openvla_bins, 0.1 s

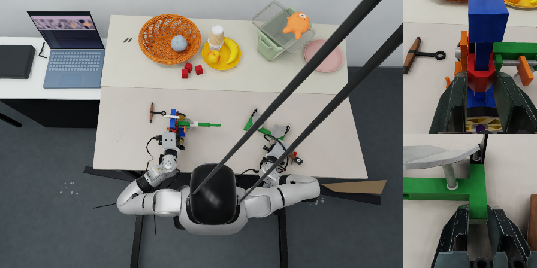R 328 48 1077, 43 -56 71, 86 48 -15, 16. L -109 -11 1015, 6 -78 62, 100 3 -6, 22. Camera 1046, 1 -31 -95

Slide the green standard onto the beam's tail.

128 128 128 128 128 128 0 128 128 128 128 128 128 0
